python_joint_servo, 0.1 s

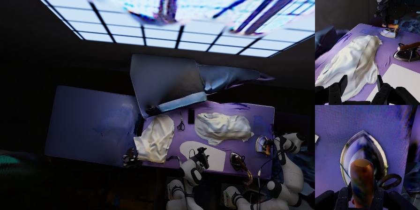R joints -21 51 -7 -71 -4 101 -20, 571 -621 -4, -39 0 -92, -8 -100 3, 41. L joints 9 -21 -15 -151 -80 131 115, 468 114 226, 35 -73 -59, -91 -42 -2, 64. Camera 771 601 1493, 5 0 -100, 12 -99 0
right.servo_j([-0.362, 0.899, -0.123, -1.237, -0.073, 1.765, -0.354])
right.gripper.move(0.041)
left.servo_j([0.148, -0.371, -0.269, -2.635, -1.400, 2.289, 2.013])
left.gripper.move(0.064)

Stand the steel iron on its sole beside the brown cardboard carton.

right.gripper.move(0.006)
